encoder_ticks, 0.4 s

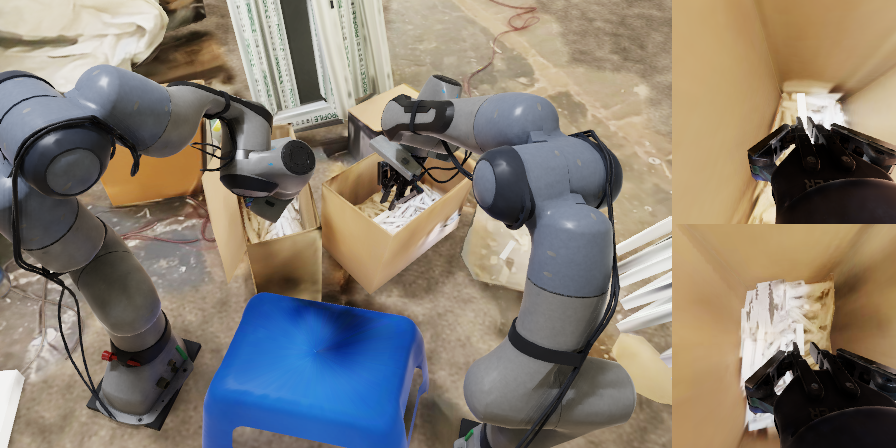R joints 16 29 14 -102 16 122 51, 506 -28 124, -29 25 -92, 54 84 5, 27. L joints -35 -12 3 -155 48 136 71, 386 252 164, 33 41 -85, 66 -75 -10, 14. Camera -432 -172 1184, 61 18 -77, 28 -96 0
2227,2383,2205,882,2230,3436,2628,27,1653,1908,2077,284,2591,3590,2855,14

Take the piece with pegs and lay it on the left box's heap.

2227,2379,2205,878,2227,3434,2630,27,1651,1894,2075,273,2586,3588,2860,0
